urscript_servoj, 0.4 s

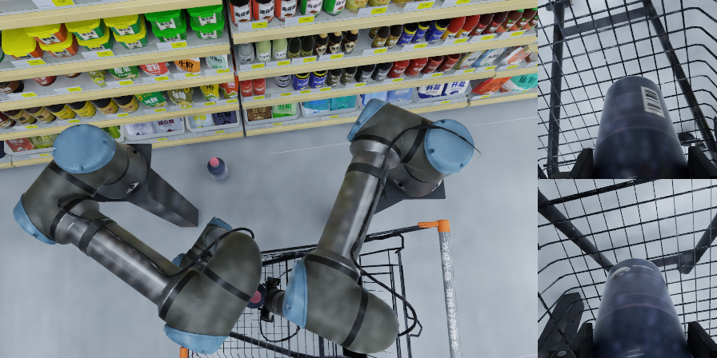R joints 65 -172 -105 13 69 -105, -356 15 -940, 5 35 -94, -98 19 2, 79. L joints -213 -176 -114 37 95 -201, -343 79 -934, -6 -26 -96, 98 -20 -1, 79. Camera -261 6 474, 23 -1 -97, -1 -100 1
servoj([1.1369, -3.0099, -1.8270, 0.2222, 1.2003, -1.8306]) # right
rq_move(25) # right
servoj([-3.7230, -3.0718, -1.9958, 0.6388, 1.6546, -3.5145]) # left
rq_move(24) # left

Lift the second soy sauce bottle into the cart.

servoj([1.1331, -3.0236, -1.8174, 0.2259, 1.1924, -1.8172]) # right
rq_move(28) # right
servoj([-3.7221, -3.0842, -1.9759, 0.6493, 1.6554, -3.5141]) # left
rq_move(27) # left
